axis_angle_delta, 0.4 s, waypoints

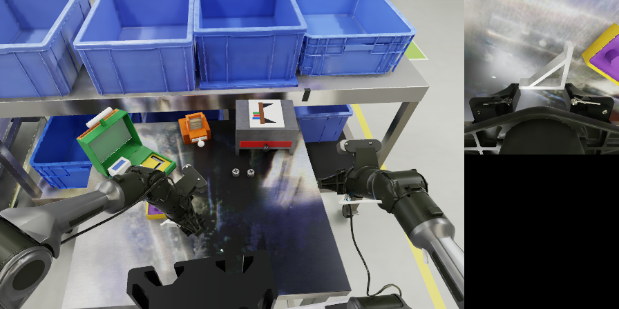R 267 -323 163, 64 -6 -76, 9 100 0, 20. L 281 40 55, 15 -30 -94, 86 51 -3, 66. Camera -116 -6 739, 65 -9 -76, -14 -99 0

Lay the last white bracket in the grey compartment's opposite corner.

right position: 0.0 0.0 -0.1; rotation: -0.04 0.00 1.00 0.4; gripper: 2.0
left position: 7.2 3.6 4.4; rotation: 0.03 0.11 0.99 32.0; gripper: 2.6
